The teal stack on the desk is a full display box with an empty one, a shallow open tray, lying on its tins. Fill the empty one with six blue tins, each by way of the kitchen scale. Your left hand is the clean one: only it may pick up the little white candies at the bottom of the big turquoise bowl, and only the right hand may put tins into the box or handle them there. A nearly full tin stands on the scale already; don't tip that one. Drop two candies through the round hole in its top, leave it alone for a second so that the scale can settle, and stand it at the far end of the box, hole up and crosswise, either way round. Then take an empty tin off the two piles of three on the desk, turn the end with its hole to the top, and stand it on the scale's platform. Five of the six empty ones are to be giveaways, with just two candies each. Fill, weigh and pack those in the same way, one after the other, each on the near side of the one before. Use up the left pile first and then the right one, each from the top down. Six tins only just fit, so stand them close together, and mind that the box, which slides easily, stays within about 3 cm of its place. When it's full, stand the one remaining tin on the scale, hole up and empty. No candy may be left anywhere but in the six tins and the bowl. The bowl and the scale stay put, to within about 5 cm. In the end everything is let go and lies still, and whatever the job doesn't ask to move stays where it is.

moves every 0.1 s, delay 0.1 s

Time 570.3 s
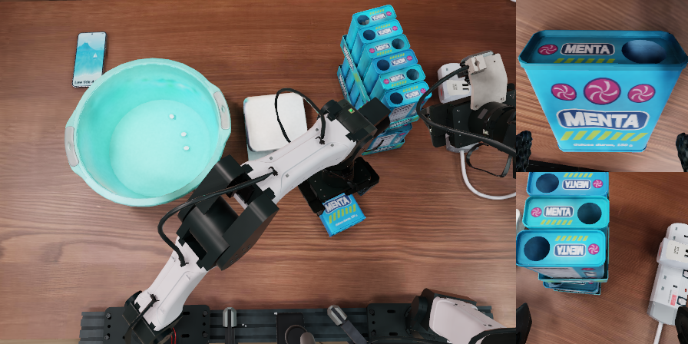C573 R580665335482577561596499529087 L541713303516594470590499544088

L500514498
L501510500
L500508500501500499500
L498509499
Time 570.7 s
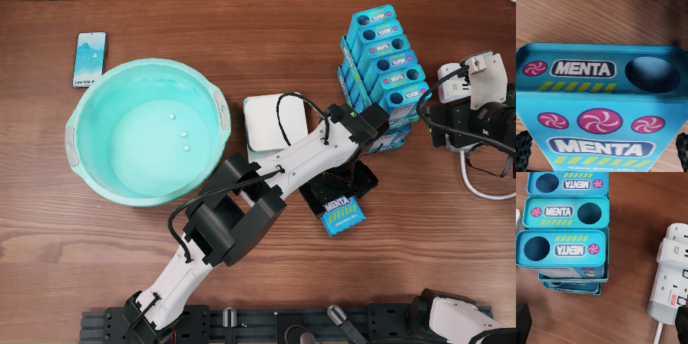C573 R580665335482577561596499529087 L542717304516594470589499545088

L496510496
L496510496
L496510496
L495509496
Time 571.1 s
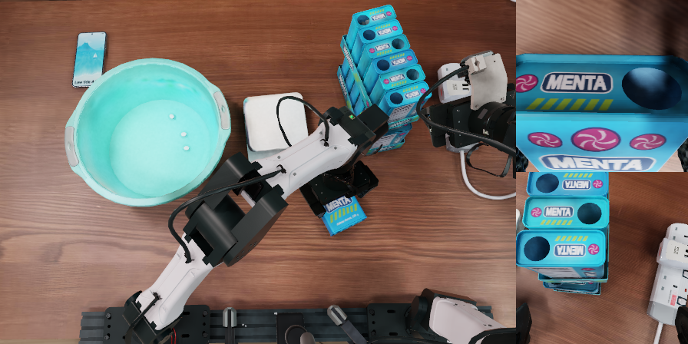C573 R580665335482577561596499529087 L542719304517594470589498545088

L495507496
L495504496
L495504496
L495504497
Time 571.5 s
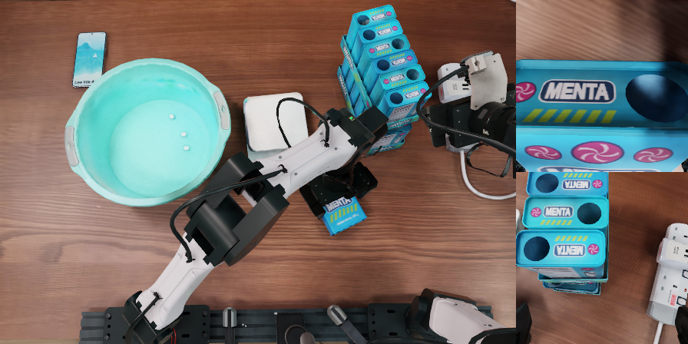C573 R580665335483577561596498529087 L542720303516594470589499545088

L497502498
L498501499
hold
hold
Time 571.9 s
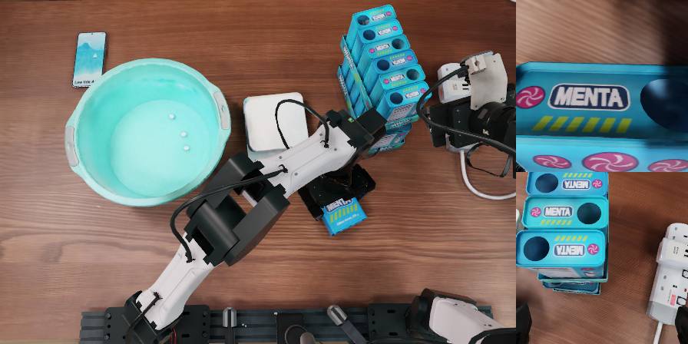C573 R580665335483577561596498529087 L541721302515594469589500545088

hold
hold
L500499501501500499460
L500499501500500499460
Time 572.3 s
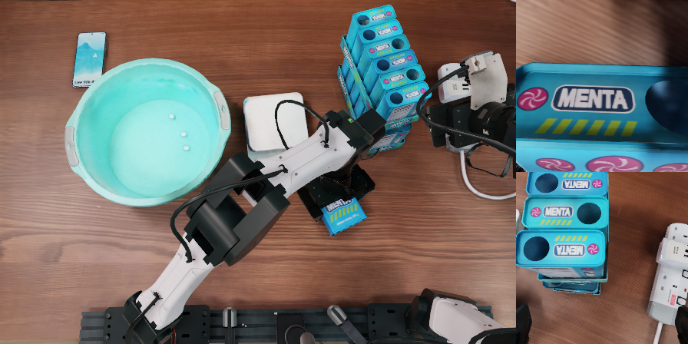C573 R580665335483577561596498529087 L541721302515594469589500545080

L499498500500500500460
L500498500500500500460
L500498500500500500460
L502483506504502498490
